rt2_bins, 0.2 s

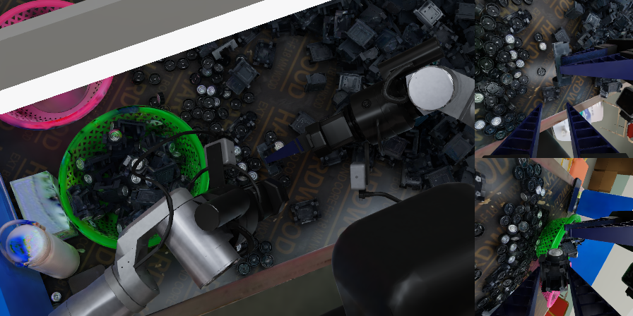R 353 -38 148, 4 86 -50, -21 50 84, 40. L 301 -7 149, 23 -54 -81, -18 -84 51, 36. Camera 100 142 1211, 25 -11 -96, -41 -91 0

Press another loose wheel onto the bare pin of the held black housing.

0 128 128 128 119 67 165 219 119 142 118 138 109 110 182
